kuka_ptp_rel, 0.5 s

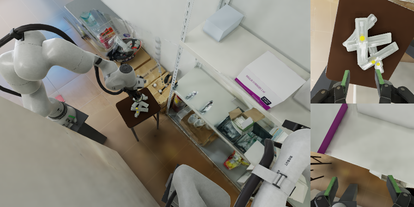R joints -6 -48 -21 -130 -3 110 -22, 351 -675 1318, 47 2 -88, 1 -100 -2, 91. L joints -38 17 -9 -136 -3 153 -31, 335 98 834, -6 -4 -100, -18 -98 5, 52. Camera -24 -264 1938, 33 17 -93, 46 -89 0

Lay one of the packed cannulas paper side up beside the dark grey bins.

L: PTP_REL {A1 -3.02, A2 2.48, A3 2.24, A4 1.13, A5 3.46, A6 1.10, A7 -4.28}
L: GRIP(52.3)
